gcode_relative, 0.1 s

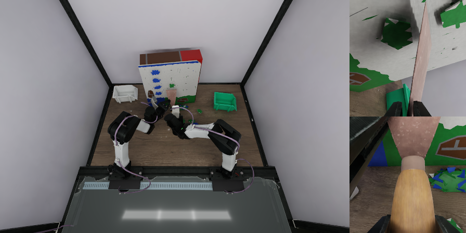R 364 16 121, 89 13 -44, 13 -99 -2, 28. L 440 48 161, 80 -60 0, -20 -26 94, 7. Camera -168 0 958, 52 1 -85, 0 -100 -1

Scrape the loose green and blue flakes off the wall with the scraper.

T1 G91 G1 X3.8 Y0.2 Z0.2 A0.0 B0.0 C0.0 S0.0
T2 G91 G1 X3.8 Y-0.3 Z0.4 A0.0 B0.0 C0.0 S4.2
